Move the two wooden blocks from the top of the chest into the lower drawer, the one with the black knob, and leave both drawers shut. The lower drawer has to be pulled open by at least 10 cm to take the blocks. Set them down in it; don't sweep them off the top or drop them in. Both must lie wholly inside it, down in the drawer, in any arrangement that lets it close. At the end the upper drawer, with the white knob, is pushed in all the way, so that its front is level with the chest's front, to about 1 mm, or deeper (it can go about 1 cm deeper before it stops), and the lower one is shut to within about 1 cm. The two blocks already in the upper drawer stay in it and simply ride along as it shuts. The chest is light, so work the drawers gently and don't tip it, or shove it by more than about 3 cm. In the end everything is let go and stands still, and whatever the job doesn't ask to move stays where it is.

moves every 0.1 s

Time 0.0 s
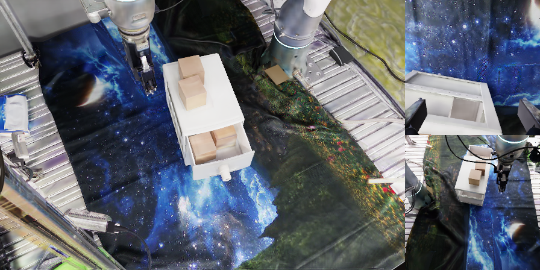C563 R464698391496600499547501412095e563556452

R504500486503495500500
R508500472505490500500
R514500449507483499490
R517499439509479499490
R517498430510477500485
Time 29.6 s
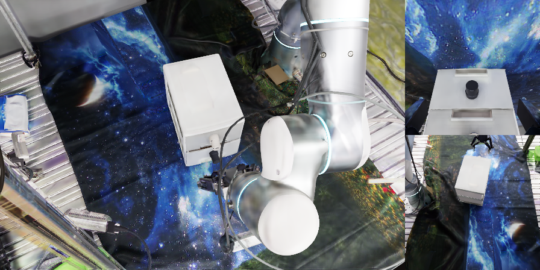C563 R519724339484584552596500529094e547577395

hold
hold
hold
hold
hold
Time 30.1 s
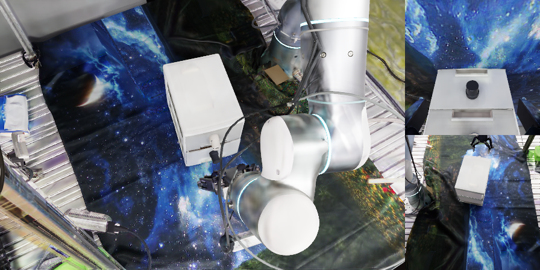C563 R520724339484584552596500529094e547577395

hold
hold
hold
hold
hold
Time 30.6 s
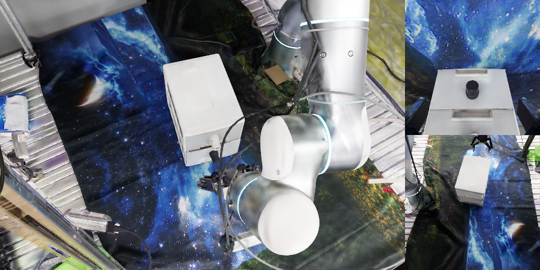C563 R520724339484584552596500529094e547577395

done
